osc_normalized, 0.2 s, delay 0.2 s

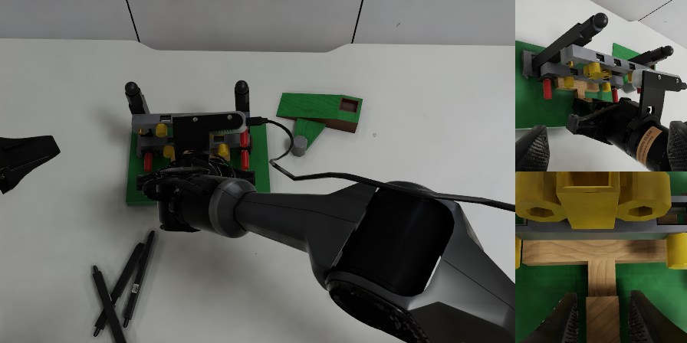R 355 77 37, 56 4 -83, 5 -100 -1, 27. L 271 237 238, 66 -56 -50, -8 -71 70, 65. Camera 11 -14 700, 47 0 -89, 1 -100 0

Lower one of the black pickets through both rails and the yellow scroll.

[-0.083, -0.025, 0.108, 0.001, -0.001, 0.013, 0.40, -0.060, -0.013, -0.164, 0.063, 0.402, -0.016, -0.02]
